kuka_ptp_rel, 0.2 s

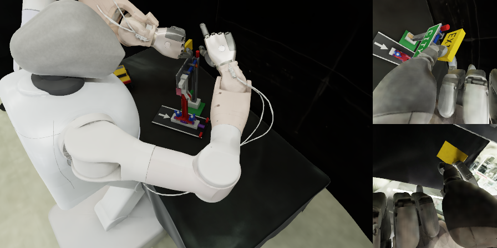R joints 86 -48 7 90 -98 -41 27, 500 -12 435, 37 88 -29, -22 -22 -95, 56, tips -53 -64 202, -49 -131 201, -22 -78 97, -3 -80 91, 16 -85 80. L joints 151 -33 -40 125 -116 23 -13, 452 41 381, 79 30 -54, 42 -90 12, 11, tips -39 86 191, -39 106 192, -25 78 97, -3 80 93, 15 86 83. Camera -18 -594 950, 36 49 -79, 80 -61 -1

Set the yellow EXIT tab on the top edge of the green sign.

R: GRIP(59.3)
L: PTP_REL {A1 -1.56, A2 4.88, A3 -3.21, A4 -1.09, A5 2.04, A6 2.49, A7 -5.20}
L: GRIP(0.0)
